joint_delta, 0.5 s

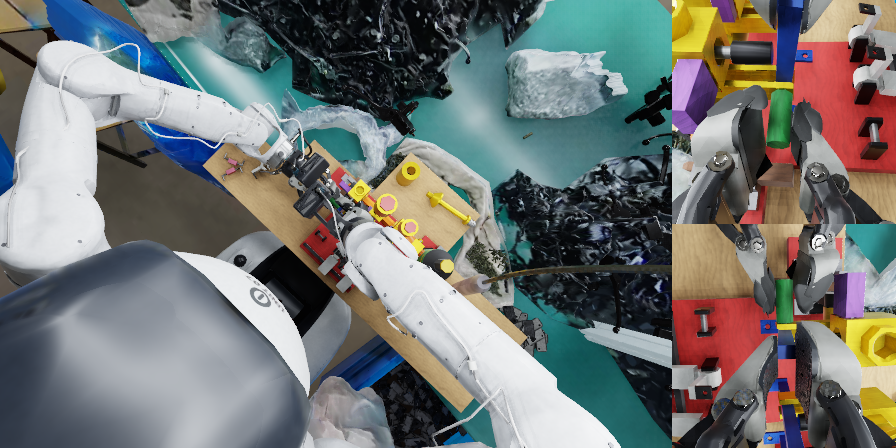R joints -144 69 135 -120 -1 4 22, 320 26 207, 15 50 -85, 99 -1 17, 10. L joints 28 -37 10 -93 56 -26 31, 327 56 154, 6 -97 -25, -100 -5 -6, 13. Camera 241 -31 985, 6 6 -100, 69 -73 0

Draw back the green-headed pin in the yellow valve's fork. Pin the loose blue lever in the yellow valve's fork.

R498495499503500492495490 L500499499500499502499515
